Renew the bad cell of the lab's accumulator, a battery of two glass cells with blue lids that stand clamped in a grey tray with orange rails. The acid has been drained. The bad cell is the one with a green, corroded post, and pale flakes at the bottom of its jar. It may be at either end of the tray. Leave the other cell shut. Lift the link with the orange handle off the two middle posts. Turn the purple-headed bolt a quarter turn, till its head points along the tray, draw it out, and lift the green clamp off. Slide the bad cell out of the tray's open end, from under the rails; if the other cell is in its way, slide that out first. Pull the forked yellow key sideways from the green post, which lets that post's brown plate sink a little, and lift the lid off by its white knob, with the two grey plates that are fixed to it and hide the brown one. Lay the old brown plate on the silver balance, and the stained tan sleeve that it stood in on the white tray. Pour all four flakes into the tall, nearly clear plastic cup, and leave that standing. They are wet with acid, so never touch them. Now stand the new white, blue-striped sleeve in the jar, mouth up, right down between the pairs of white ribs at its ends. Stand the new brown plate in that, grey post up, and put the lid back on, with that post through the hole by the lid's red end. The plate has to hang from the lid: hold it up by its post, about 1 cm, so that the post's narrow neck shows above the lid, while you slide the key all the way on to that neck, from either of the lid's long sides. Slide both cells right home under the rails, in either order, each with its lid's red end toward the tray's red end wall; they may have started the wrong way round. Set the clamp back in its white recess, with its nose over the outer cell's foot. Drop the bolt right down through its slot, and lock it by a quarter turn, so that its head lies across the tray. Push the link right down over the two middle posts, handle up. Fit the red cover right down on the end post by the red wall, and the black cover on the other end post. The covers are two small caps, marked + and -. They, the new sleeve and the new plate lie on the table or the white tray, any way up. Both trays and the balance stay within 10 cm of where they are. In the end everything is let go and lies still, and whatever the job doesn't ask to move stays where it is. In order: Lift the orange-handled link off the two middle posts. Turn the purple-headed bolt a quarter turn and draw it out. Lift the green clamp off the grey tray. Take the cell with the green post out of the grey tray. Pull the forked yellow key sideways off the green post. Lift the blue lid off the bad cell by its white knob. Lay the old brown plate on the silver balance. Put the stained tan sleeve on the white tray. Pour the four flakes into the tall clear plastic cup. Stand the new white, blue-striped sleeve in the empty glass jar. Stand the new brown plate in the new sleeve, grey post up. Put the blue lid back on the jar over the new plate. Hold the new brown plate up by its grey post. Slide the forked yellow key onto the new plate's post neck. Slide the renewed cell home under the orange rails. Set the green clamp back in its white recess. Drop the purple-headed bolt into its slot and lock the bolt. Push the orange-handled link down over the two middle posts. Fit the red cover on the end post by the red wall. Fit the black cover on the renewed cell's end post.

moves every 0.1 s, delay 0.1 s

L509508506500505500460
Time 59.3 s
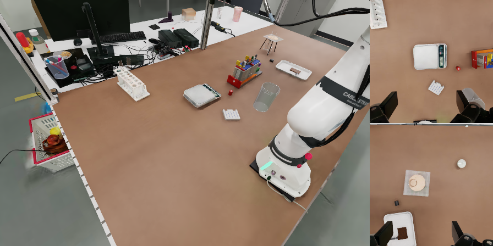C549 R725552616494599510578499562089e805502520 L545551452501600499579499561088e603502353

L517515512500510500460
L526523519501515500460
L532527523501518500460
L532527522501518500461
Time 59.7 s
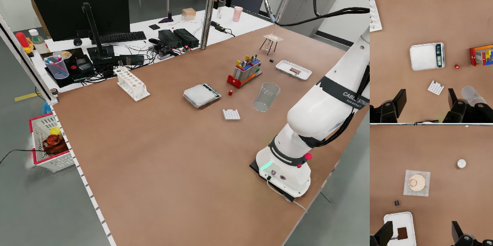C549 R725552616494599510578499562089e805502520 L549555455501600499584499555062e604502353

L532527522501519500470
L531527522502519501480
L530526522502519501489
L531527522502520501500
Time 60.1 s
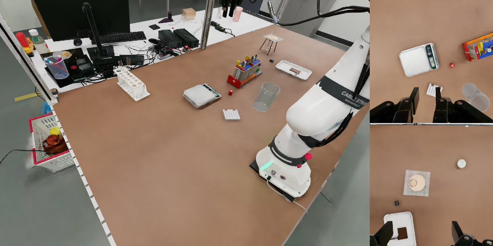C549 R725552616494599510578499562089e805502520 L560564462501600499593499537027e605502355

L532528522501520500500
L531527522501520500500
L531528523501520500500
L531528524501520501500
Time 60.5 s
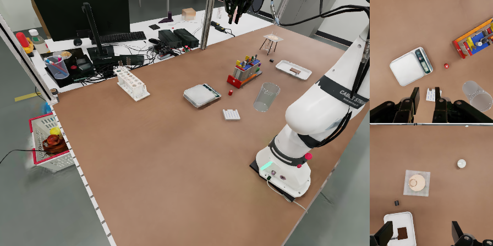C549 R725552616494599510578499562089e805502520 L570573468501600499598499519027e606502357

L530527523501520501500
L530527523501520501500
L530527523501520501500
L528527522501520501500
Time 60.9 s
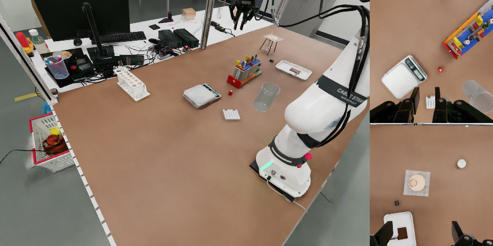C549 R725552616494599510578499562089e805502520 L580581475502600500600498500027e607503360

L528527523501520502500
L528528524501520502500
L528527523501520502500
L528527524501520502500
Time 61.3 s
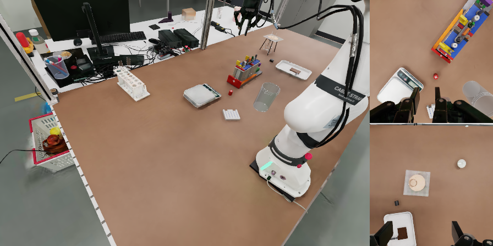C549 R725552616494599510578499562089e805502520 L590589481502600500598498481027e607505365

L528528524501521502500
L527527524501520502500
L528527525501520502500
L529527526501521502500
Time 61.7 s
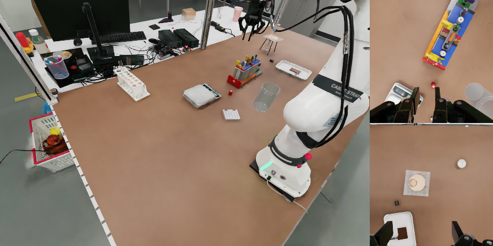C549 R725552616494599510578499562089e805502520 L599598487502600500593499463027e607507370

L528525527501520502500
L528525528501520501500
L529525530501520501500
L528525530501520501500
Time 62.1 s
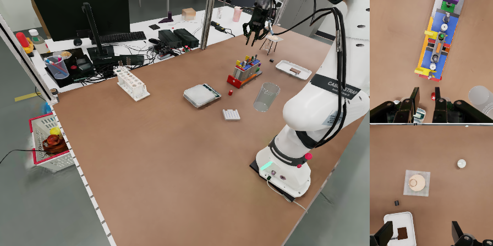C549 R725552616494599510578499562089e805502520 L609606492501600500584499446027e608510377

L525526529501519501500
L521526526501516501500
L517523523500513501500
L513519520500511501500
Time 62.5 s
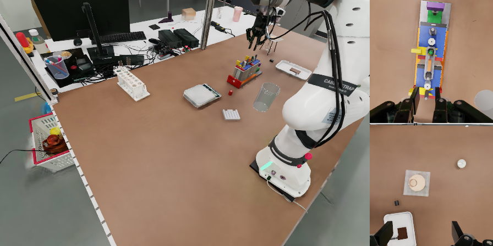C549 R725552616494599510578499562089e805502520 L616615497501600500575499434027e608514383

L508512517501508501500
L505510514501507502500
L503509511501505502500
L503508510501505501500
